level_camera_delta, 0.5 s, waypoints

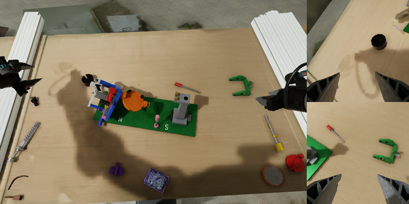R 360 522 290, -22 82 53, 92 0 39, 50. L -445 570 411, 30 69 65, 53 45 -72, 49. Camera 757, 0 89 46, 100 0 0

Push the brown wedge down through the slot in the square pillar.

R500500500500500500500 L468507485543452467501
